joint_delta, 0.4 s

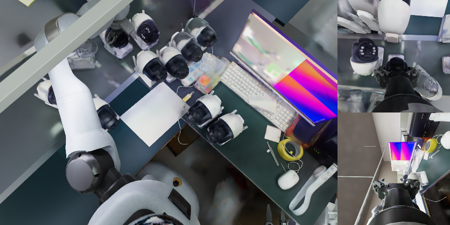R joints -149 30 59 116 123 -20 -51, 294 -275 315, 76 64 7, 5 5 -100, 102. L joints 132 29 -41 -58 -22 -12 50, 433 706 144, 0 20 -98, -100 -1 -1, 101. Camera 117 67 1182, 19 18 -96, 68 -73 0

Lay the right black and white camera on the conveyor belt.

L522509495459495543477464
